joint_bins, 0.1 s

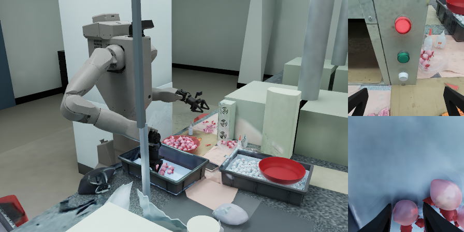R joints -47 -62 87 105 53 29 59, 431 -292 30, 5 -7 -100, 9 99 -6, 37. L joints -40 5 26 -128 14 23 19, 375 391 197, 93 -2 -36, -2 -100 1, 89. Camera 1346 -1466 909, -52 78 -34, 83 55 0

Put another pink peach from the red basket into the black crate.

126 126 127 132 125 128 132 110 128 128 128 128 128 128 128 253
